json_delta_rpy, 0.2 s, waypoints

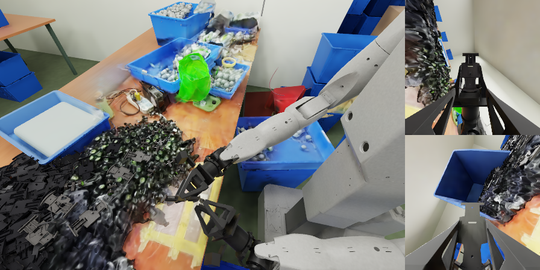R 587 245 194, 44 87 22, 40 3 -92, 50. L 522 250 168, 85 -34 40, -44 -5 90, 60. Camera 480 431 676, 15 -65 -74, -97 -22 0

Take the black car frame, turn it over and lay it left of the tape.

{"right": {"position": {"x": 0.1, "y": 2.5, "z": -2.1}, "rotation": {"roll": -1.5, "pitch": -0.9, "yaw": 0.3}, "grip": 0.48}, "left": {"position": {"x": -45.2, "y": 25.1, "z": -3.9}, "rotation": {"roll": -0.6, "pitch": 0.0, "yaw": -0.1}, "grip": 0.69}}
